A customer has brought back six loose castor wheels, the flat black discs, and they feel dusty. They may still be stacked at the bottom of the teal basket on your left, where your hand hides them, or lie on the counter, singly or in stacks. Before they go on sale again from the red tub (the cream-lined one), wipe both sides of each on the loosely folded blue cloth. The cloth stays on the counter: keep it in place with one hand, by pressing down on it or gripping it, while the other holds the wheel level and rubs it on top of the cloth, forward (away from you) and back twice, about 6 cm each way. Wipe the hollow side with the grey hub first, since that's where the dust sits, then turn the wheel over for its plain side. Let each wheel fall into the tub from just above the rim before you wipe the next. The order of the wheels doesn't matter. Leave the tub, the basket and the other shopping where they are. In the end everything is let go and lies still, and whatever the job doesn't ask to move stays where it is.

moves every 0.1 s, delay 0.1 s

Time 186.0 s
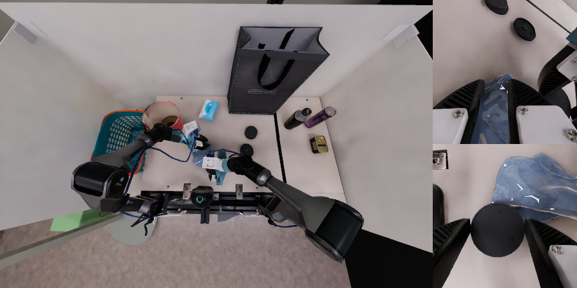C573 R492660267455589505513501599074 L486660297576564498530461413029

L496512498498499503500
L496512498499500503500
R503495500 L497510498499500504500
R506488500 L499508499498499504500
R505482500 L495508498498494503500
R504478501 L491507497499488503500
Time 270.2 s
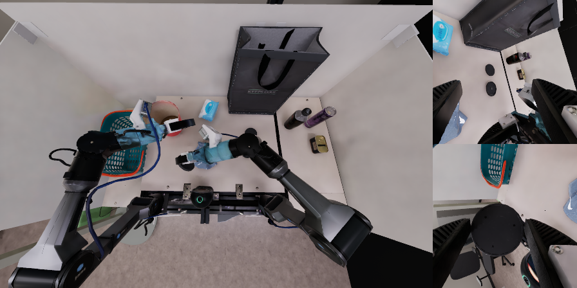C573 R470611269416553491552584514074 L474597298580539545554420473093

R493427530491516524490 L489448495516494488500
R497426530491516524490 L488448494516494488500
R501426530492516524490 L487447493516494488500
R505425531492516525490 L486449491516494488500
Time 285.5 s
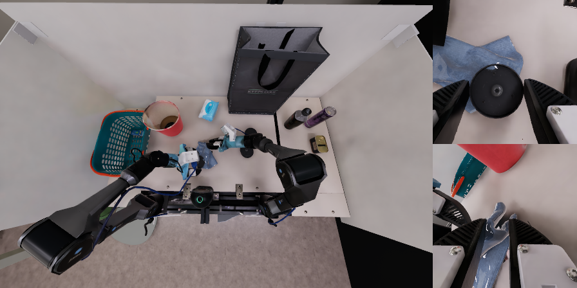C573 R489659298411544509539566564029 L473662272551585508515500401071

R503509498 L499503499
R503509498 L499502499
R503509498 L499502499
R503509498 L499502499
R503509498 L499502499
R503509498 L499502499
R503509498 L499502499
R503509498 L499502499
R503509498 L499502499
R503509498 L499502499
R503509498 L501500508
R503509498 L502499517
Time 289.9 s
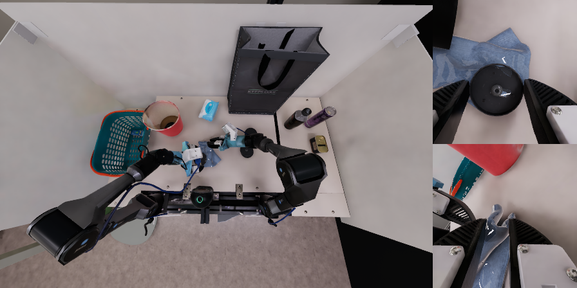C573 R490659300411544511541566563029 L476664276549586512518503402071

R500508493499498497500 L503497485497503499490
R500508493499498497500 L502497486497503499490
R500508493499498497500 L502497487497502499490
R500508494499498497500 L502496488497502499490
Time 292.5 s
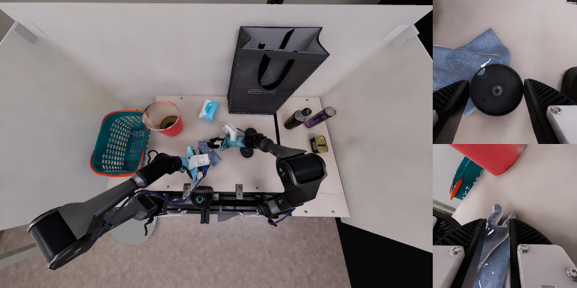C573 R490659300411544511540566563029 L479663270540591507514502401071

R500507494499498498500 L494500550503499500490
R500508494499498498500 L495500546505497499490
R500507493499498498500 L494501545506495500490
R500508493499498497500 L494503540505495501490
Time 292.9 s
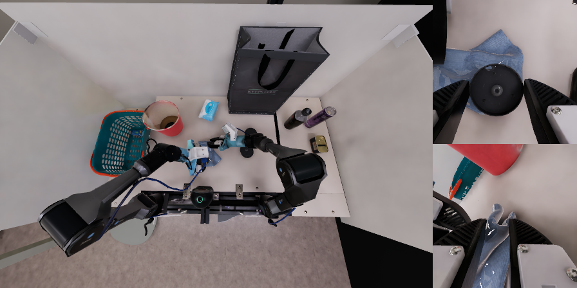C573 R490659300411544511541566563029 L479662279541591506512501401071

R500508493499498497500 L497505519503497501490
R500507493499498498500 L500507501503498501490
R500507493499498498500 L503508482502498501490
R500507493499498498500 L505508470
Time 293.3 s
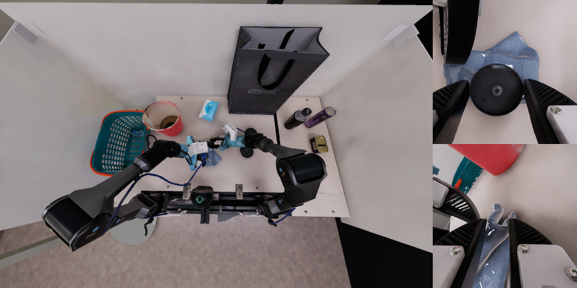C573 R490659300411544511541566563029 L479662282542590511516505401071

R500507493499498498500 L504508471
R500507493499498498500 L502509472498501503490
R500507493499498498500 L500510475498502503490
R500507493499498498500 L497508491499502503490
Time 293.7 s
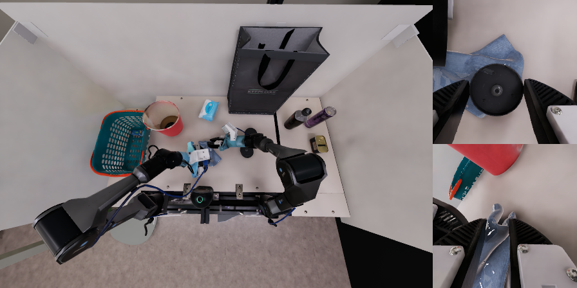C573 R490659300411544511541566563029 L481662274542590512517505402071

R500507493499498497500 L494506507499501503490
R500507494499498497500 L491504525
R500507493499498498500 L490503537
R500507493499498498500 L491504532
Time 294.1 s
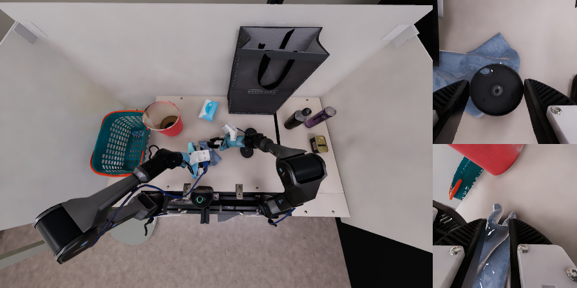C573 R490659300411544511541566563029 L480662277541591509514504401071

R500507493499498498500 L492505530
R500506494 L493505528
R500506494 L496507512
R500506494 L498508496
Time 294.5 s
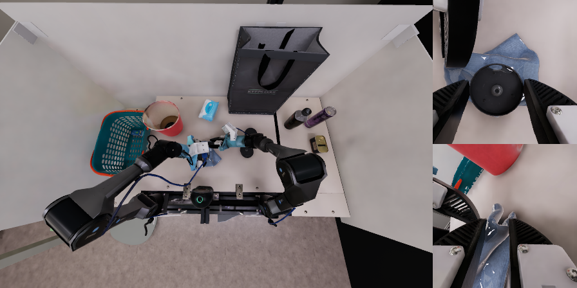C573 R490659300411544511541566563029 L479662283541591509514503401071

R500507494 L500509485
R500506494 L501509480
R500506494 L501509476
R500507494 L501509476498502502490
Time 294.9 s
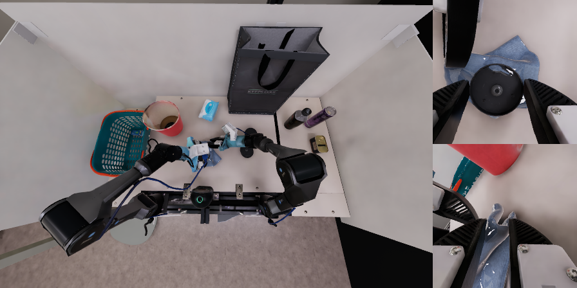C573 R490659300411544511541566563029 L481662281542590514518507402071

R500507494 L499509478498502503490
R500507494 L498509481498502503490
R500506494 L498509483498501503490
R500507494 L498509485498501503490
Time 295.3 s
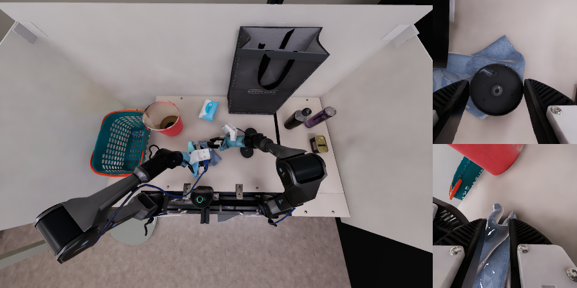C573 R490659300411544511541566563029 L481662275542590512517506402071

R500507494 L498509486498501502490
R500506494 L498509486498501502490
R500506494 L497508488498502503490
R500507494 L497508490498501503490
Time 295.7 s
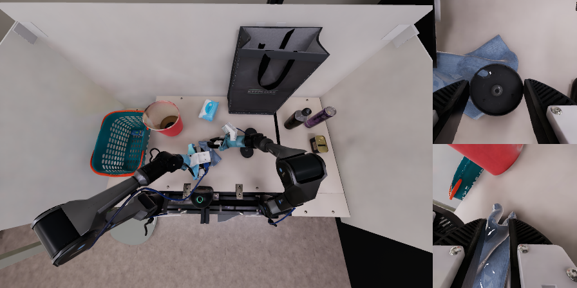C573 R490659300411544511541566563029 L482663273542590513517506402071

R500507494 L497508492498501503490
R500506494 L496507493498501503490
R500507494 L496507493498502503490
R500507494 L496507494498502503490
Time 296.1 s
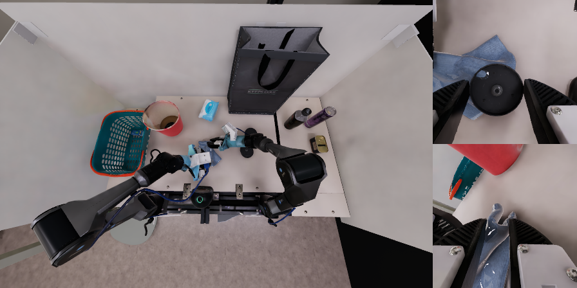C573 R490659300411544511541566563029 L482663273542590513517506402071

R500506494 L496507494498501502490
R500506494 L497506495
R500507494 L497506496
R500507494 L497505496
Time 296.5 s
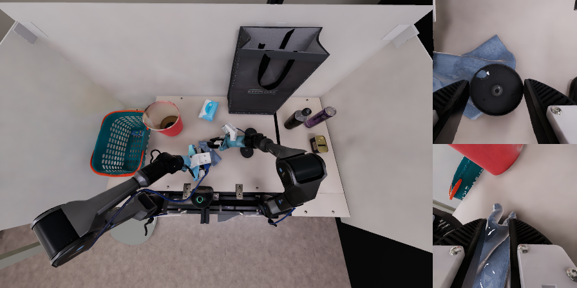C573 R490659300411544511541566563029 L482663273542590513517506402071

R500506494 L497505496
R500506494 L497505496
R500506494 L498504497
R500506494 L498504497
R500506494 L498504497
R500506494 L498504497
R500506494 L498504497
R500506494 L498504497
R500506494 L498504497
R500506495 L498504497
R500506495 L498504497
R500506494 L498503497
R500506494 L498504497
R500506494 L495496497
R500506495 L493488496
R495501494 L493480496
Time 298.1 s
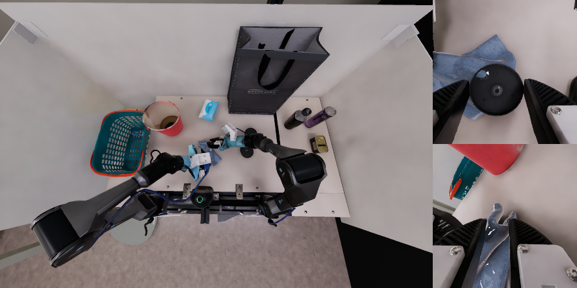C573 R490659300411544511541566563029 L481663271541591512516505401071

R490495493 L496472500
R491489493 L501463507503499498490
R494483495 L506456514506498496490
R497474501 L510453519508497494490
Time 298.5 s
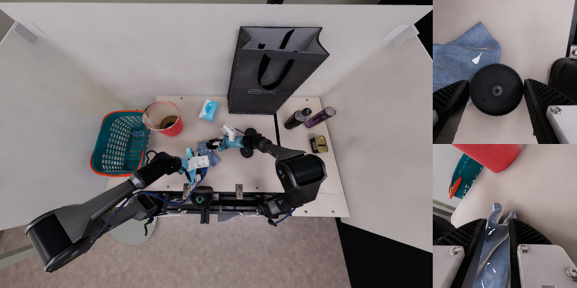C573 R488659298412547510543567561029 L477659266534594503513498401071

R497464506 L511454519508497493490
R502461511504499501540 L506456527508493493490
R505459514506499502540 L502457535508489493490
R509461516508499502540 L497457545507484493490
